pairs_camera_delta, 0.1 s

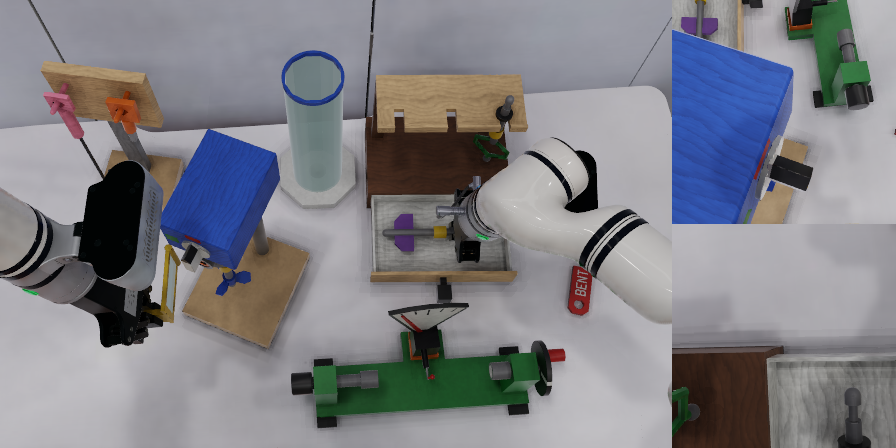R 157 9 938, -4 13 99, 1 99 -13, 10. L -187 91 731, 27 38 88, 2 92 -40, 6. Camera 914, 0 -39 -92

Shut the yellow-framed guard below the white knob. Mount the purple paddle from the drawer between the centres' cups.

R: position x=+2 y=-1 z=+0 rotation rx=+0.0 ry=+0.2 rz=+0.1 grip=-10 | L: position x=+11 y=+0 z=-1 rotation rx=+0.3 ry=-1.9 rz=-9.5 grip=-4
